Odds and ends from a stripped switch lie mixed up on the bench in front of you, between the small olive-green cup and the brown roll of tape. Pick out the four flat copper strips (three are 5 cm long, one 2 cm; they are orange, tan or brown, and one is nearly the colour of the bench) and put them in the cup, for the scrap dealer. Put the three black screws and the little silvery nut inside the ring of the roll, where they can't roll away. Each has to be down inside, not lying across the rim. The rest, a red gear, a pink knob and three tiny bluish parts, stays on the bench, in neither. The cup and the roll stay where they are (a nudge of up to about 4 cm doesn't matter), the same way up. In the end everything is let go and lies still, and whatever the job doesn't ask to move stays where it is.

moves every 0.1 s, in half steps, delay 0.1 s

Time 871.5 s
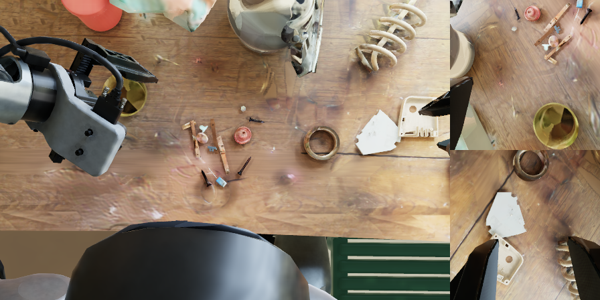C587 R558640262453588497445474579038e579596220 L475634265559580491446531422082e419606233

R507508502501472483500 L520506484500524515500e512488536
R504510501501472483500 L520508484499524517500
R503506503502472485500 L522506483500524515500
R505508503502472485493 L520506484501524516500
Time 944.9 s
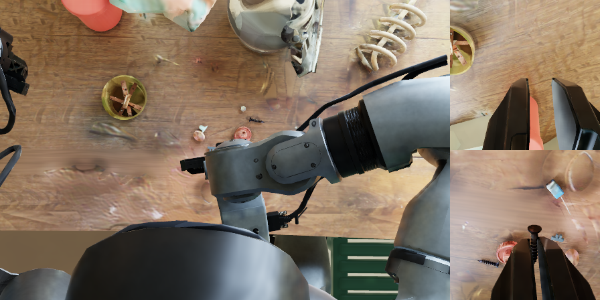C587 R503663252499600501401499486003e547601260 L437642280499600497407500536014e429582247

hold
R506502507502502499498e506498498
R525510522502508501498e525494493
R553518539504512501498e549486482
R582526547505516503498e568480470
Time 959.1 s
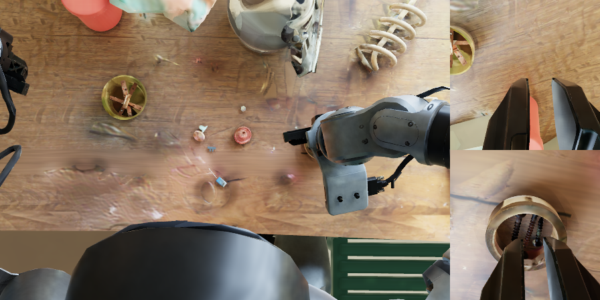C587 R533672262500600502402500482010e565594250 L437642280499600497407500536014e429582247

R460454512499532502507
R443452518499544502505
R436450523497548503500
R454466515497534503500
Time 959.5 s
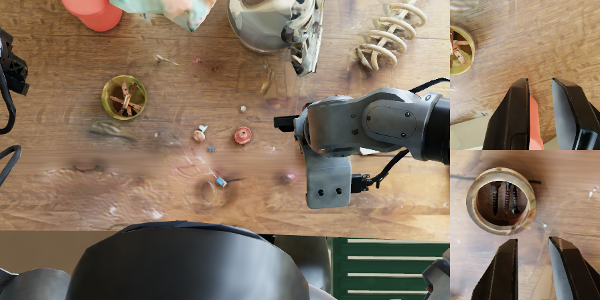C587 R528666264500600502400500498017e563592251 L437642280499600497407500536014e429582247

R475480507497518503500
R492492500499506502500
R494494500
R494494502
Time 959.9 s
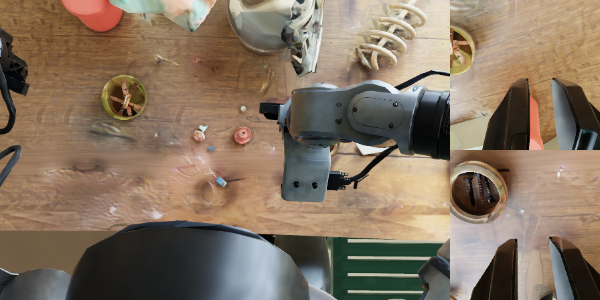C587 R524663265500600501400500508017e561592253 L437642280499600497407500536014e429582247

R494494502
R496496499
hold
hold
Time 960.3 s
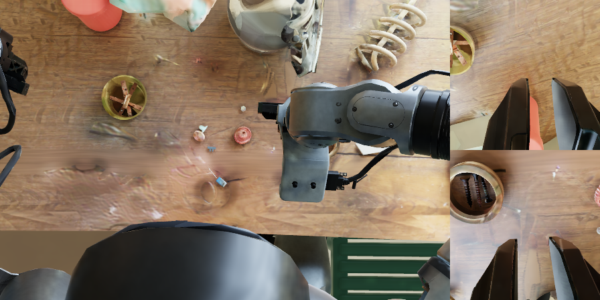C587 R523662265499600501400499509017e561592253 L437642280499600497407500536014e429582247

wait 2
R495502505e493502506
R478512519e476512517
R455524532e453524532
R436532539e434534538
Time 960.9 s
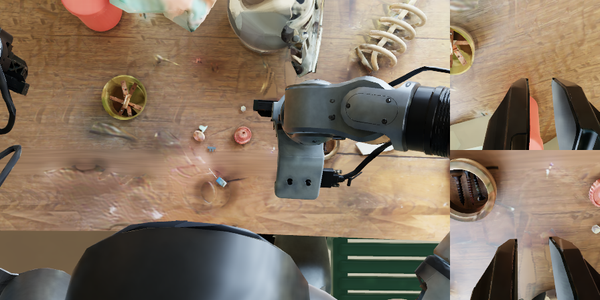C587 R521663267499600501400499508017e558593255 L437642280499600497407500536014e429582247

R428534539e427536535
R432532532e432532526
R452522522e450522514
R479510514e477512507
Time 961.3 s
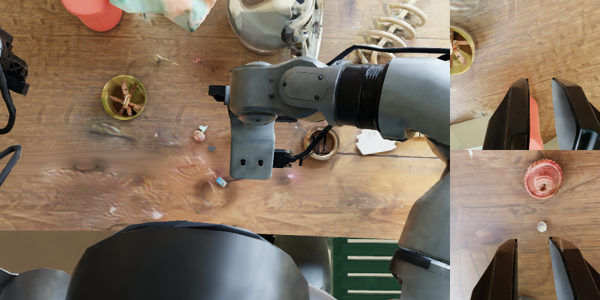C587 R508669272499600501400499507017e547598260 L437642280499600497407500536014e429582247

R496504507
hold
hold
hold
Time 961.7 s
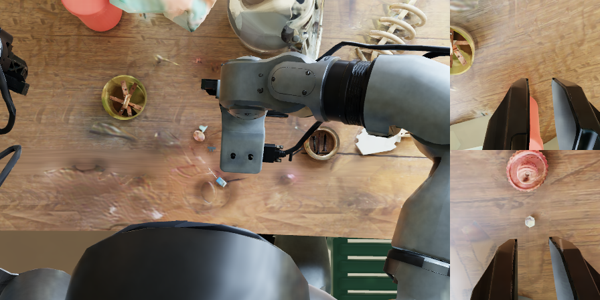C587 R507670273499600502400499509017e545599261 L437642280499600497407500536014e429582247

R501512502
R503520503
R504528505
R504530505
R504528507
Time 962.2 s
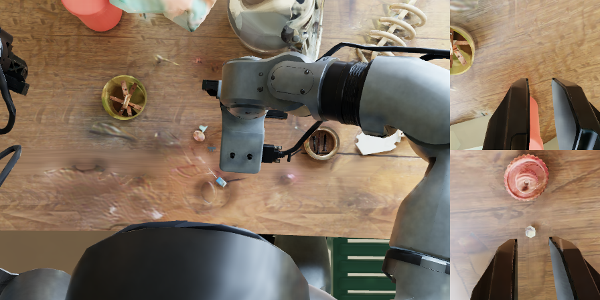C587 R507673273498600499401498511017e544601261 L437642280499600497407500536014e429582247

R505524509506496498500
R504518507505496496500
R504516507503496497500
R504510507
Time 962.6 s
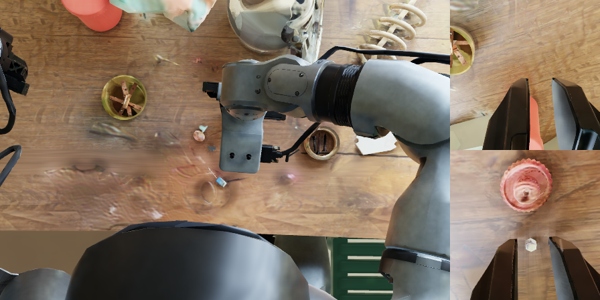C587 R507676273498600499401498511017e543603261 L437642280499600497407500536014e429582247

R506508507
R504504505506496498483
R504504505506496498483
R501504504504496499494
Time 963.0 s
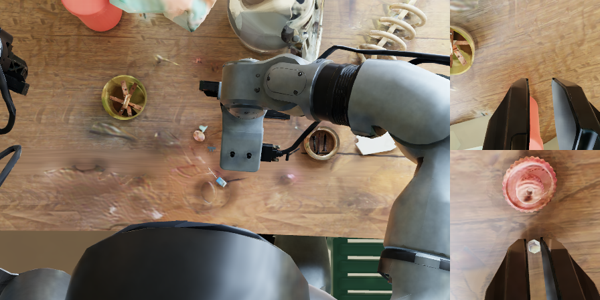C587 R507677273499600499401499511006e543604261 L437642280499600497407500536014e429582247

R503504503
R503504503
R503504503
R503494503
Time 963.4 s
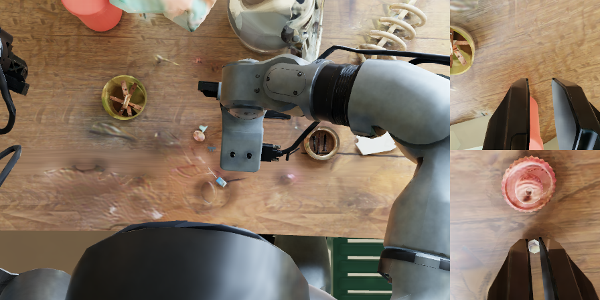C587 R507677273499600499401499510005e543603261 L437642280499600497407500536014e429582247

R503486503
R503472503
R501460504
R517452493
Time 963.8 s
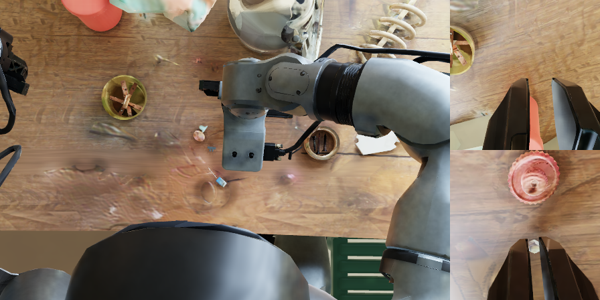C587 R508674274500600501400500509005e544602261 L437642280499600497407500536014e429582247

R534450480
R549450469
R552450464
R532468474
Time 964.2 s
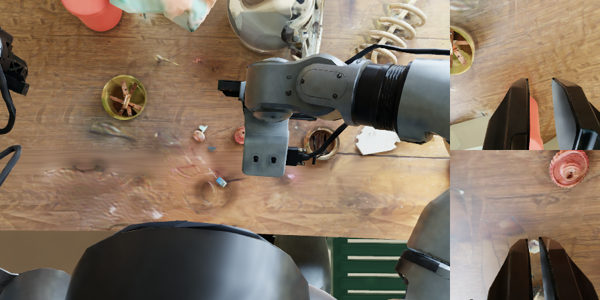C587 R515666272500600502401500510005e551596259 L437642280499600497407500536014e429582247

R510484483
R493496491
R497496497
hold
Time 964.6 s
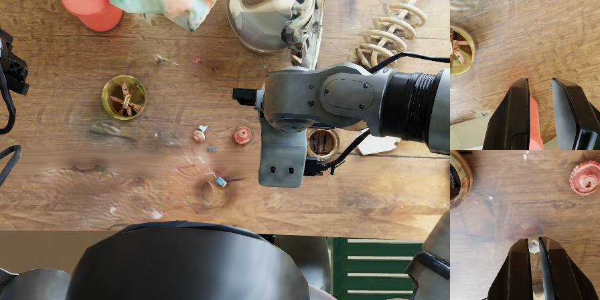C587 R518663269500600501400500509005e556593257 L437642280499600497407500536014e429582247

hold
hold
hold
hold
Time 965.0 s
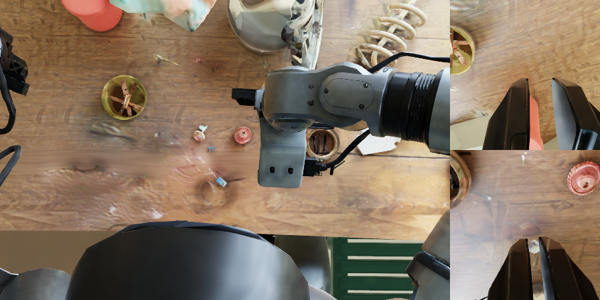C587 R518663269499600501400499509005e556593257 L437642280499600497407500536014e429582247

hold
R510506499e509502495
R537518491502502501496e528504482
R569532478e552508464
R592540465504496499496e563506451
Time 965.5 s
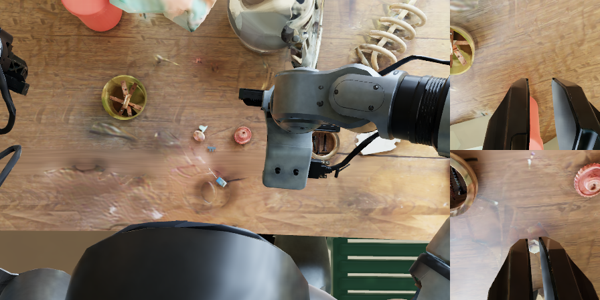C587 R521664268498600500401498513005e559593255 L437642280499600497407500536014e429582247

R587536456503492497496e556504449
R562526461501490498496e537502462
R531516477501490498496e518502482
R512510490501492498496
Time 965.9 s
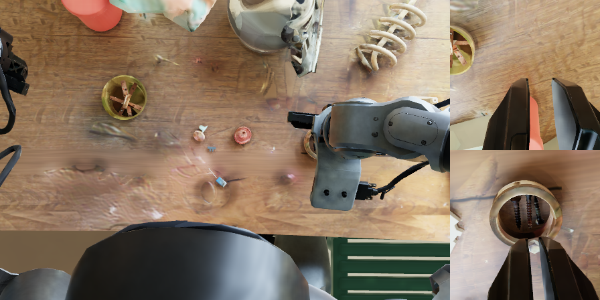C587 R534669262498600501401498513005e567593247 L437642280499600497407500536014e429582247

R507508496501494498496
R507506496
R507506496
R507506496
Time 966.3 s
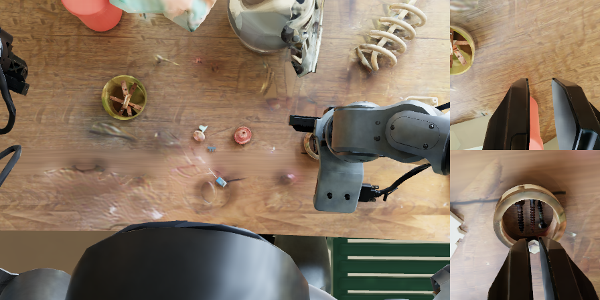C587 R534669262498600501401498511005e568593247 L437642280499600497407500536014e429582247

R505504496
R501504498
hold
hold
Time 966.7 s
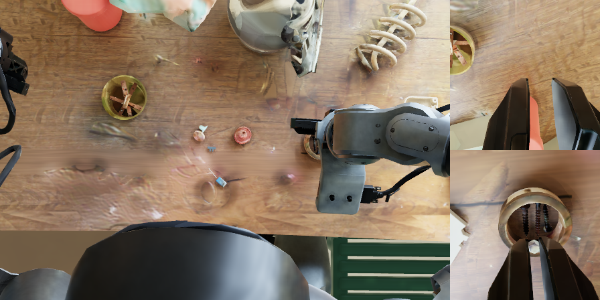C587 R535670261499600502400499510005e568594246 L437642280499600497407500536014e429582247

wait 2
R500504500
R498508501
R498516501
R501520502
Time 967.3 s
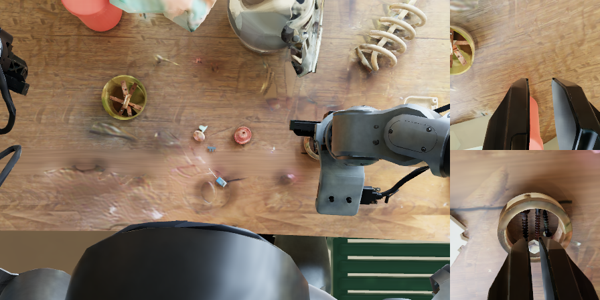C587 R535671261499600501400499509005e568594247 L437642280499600497407500536014e429582247

R503520503
R503518503
R501510504500502500514
R501504504500502500508
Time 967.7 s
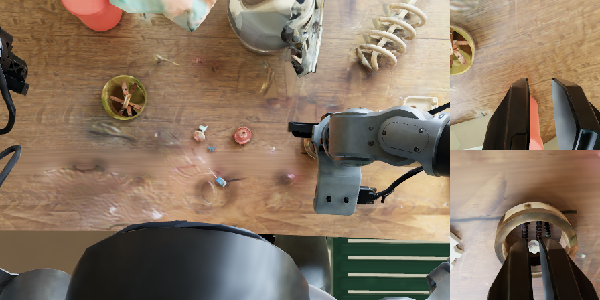C587 R535674261499600501400499509006e567596247 L437642280499600497407500536014e429582247

hold
hold
hold
hold
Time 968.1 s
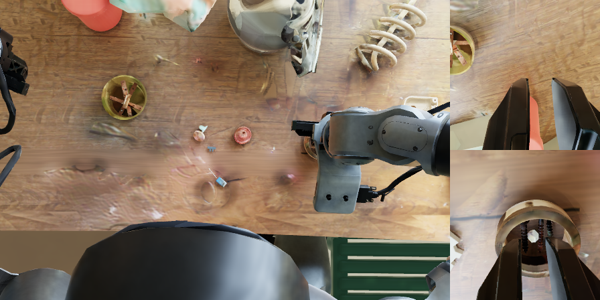C587 R535674261499600501400499510013e567597248 L437642280499600497407500536014e429582247

hold
R500488500
R500476500
R497438497500500500508
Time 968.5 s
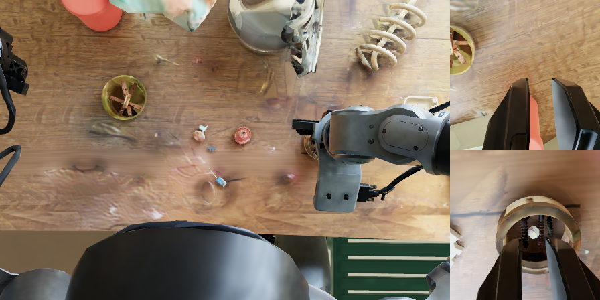C587 R535674262499600502400499509013e567595247 L437642280499600497407500536014e429582247

R493408490498502501508
R492390486496500501515
R490390480492500502511
R491430482493500504506
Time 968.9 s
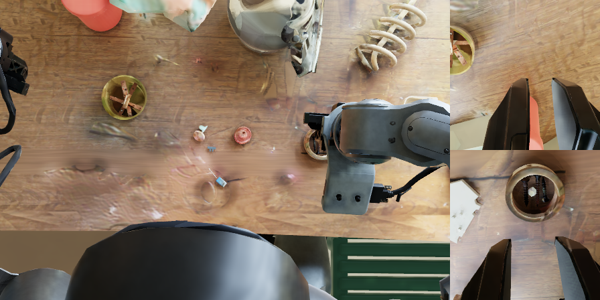C587 R536658263501600505400500510027e570587244 L437642280499600497407500536014e429582247

R491470484493500504500
R494496487494500502500
R496498493
R496498495
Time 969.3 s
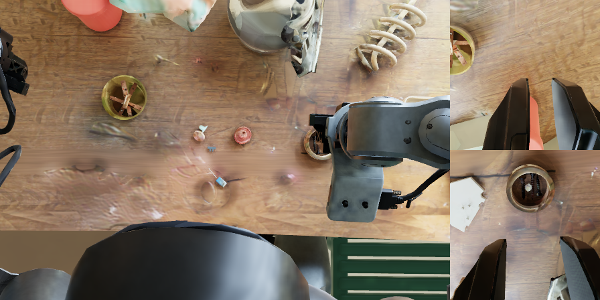C587 R535652261500600503400500509030e570583241 L437642280499600497407500536014e429582247

R496498495
R497498497
hold
hold
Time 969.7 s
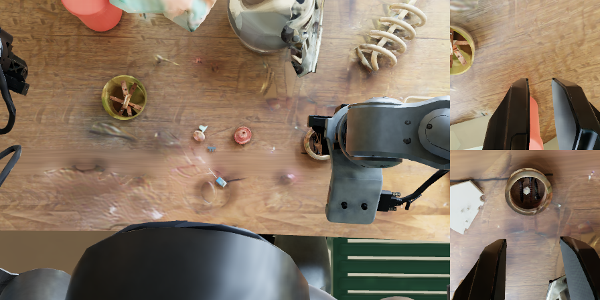C587 R534652260500600502400499509030e570583241 L437642280499600497407500536014e429582247

hold
hold
hold
hold
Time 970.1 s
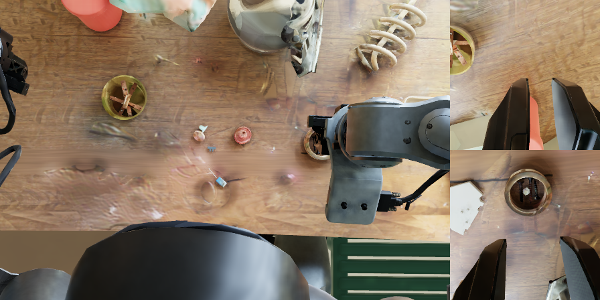C587 R534652260499600501400499509030e570583241 L437642280499600497407500536014e429582247

hold
hold
hold
hold
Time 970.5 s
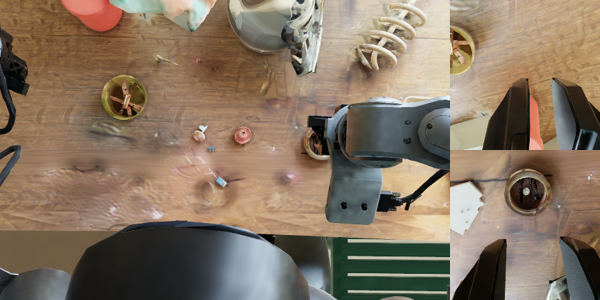C587 R534652260499600501400499509030e570583241 L437642280499600497407500536014e429582247

hold
hold
hold
hold
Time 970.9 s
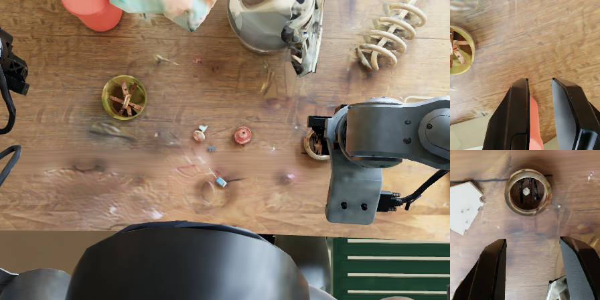C587 R534652260499600501400499509030e570583241 L437642280499600497407500536014e429582247

done
